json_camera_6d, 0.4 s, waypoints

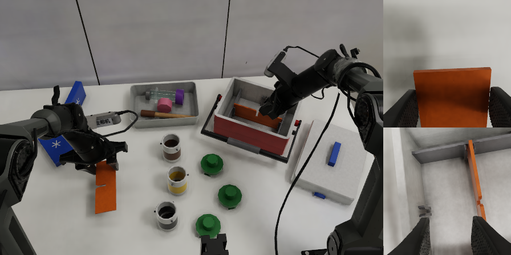R 199 -56 1021, -49 34 80, 52 -62 59, 30. L -221 100 978, 18 55 81, 98 -20 -8, 51. Camera 919, 0 -59 -81
{"right": {"position": [0.199, -0.056, 1.021], "rotation": [-0.698, -0.703, -0.132, 0.517, -0.623, 0.586], "gripper": 0.030}, "left": {"position": [-0.221, 0.100, 0.978], "rotation": [-0.117, -0.811, 0.574, 0.976, -0.200, -0.085], "gripper": 0.051}}

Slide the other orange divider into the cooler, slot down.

{"right": {"position": [0.117, -0.042, 0.886], "rotation": [-0.390, -0.917, 0.088, 0.693, -0.229, 0.683], "gripper": 0.030}, "left": {"position": [-0.110, 0.033, 0.922], "rotation": [-0.211, -0.810, 0.547, 0.771, -0.482, -0.416], "gripper": 0.011}}
